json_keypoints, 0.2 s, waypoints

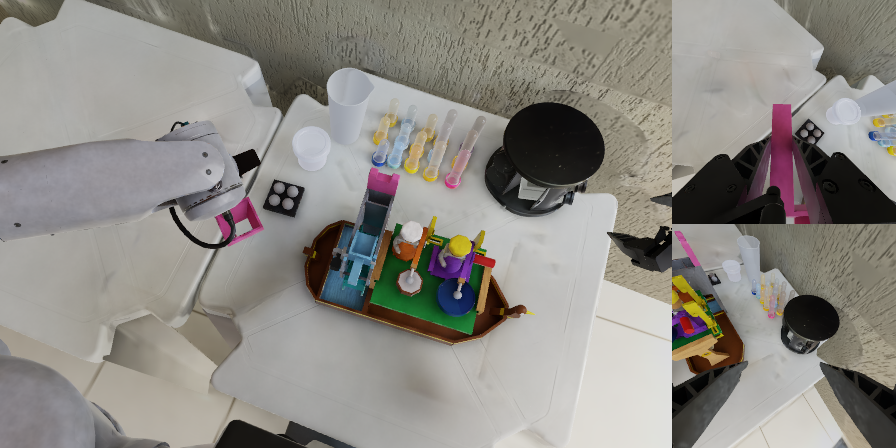R 498 -303 288, 45 42 -79, 81 -56 16, 82. L 380 317 212, 35 30 -89, 74 -68 6, 22. Camera 100 12 897, 37 13 -92, 34 -94 0
{"right": {"points": [444.0, -353.9, 382.1, 456.7, -274.2, 279.6, 539.4, -331.9, 296.0]}, "left": {"points": [338.5, 280.0, 318.1, 395.6, 302.5, 212.9, 364.9, 330.7, 210.6]}}

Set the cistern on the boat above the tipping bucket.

{"right": {"points": [444.0, -354.1, 381.8, 456.4, -274.1, 279.5, 539.5, -331.5, 295.9]}, "left": {"points": [340.9, 235.9, 339.2, 396.3, 256.6, 234.3, 384.0, 272.2, 232.8]}}
